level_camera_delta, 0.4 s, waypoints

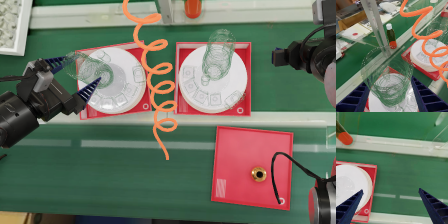R 247 615 224, -3 84 55, 100 -2 10, 103. L -242 560 169, 59 46 66, 69 14 -71, 70. Camera 852, -10 99 12, 99 10 0

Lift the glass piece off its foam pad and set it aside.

L501500502500500499470
